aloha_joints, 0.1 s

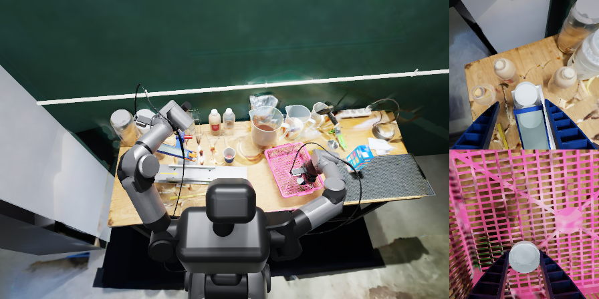R joints -56 -76 69 -58 71 -67 -16, 377 -461 23, -2 17 -98, 99 12 0, 37. L joints 33 167 43 -77 113 94 -16, 438 348 390, 7 63 -77, 98 -18 -6, 59. Camera -181 -18 1344, 51 1 -86, -1 -100 -2
[0.583, 2.920, 0.749, -1.343, 1.974, 1.635, -0.285, 0.58, -0.978, -1.320, 1.198, -1.021, 1.247, -1.173, -0.287, 0.36]

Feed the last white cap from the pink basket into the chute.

[0.583, 2.920, 0.749, -1.343, 1.974, 1.635, -0.285, 0.58, -0.981, -1.325, 1.197, -1.026, 1.246, -1.175, -0.285, 0.22]
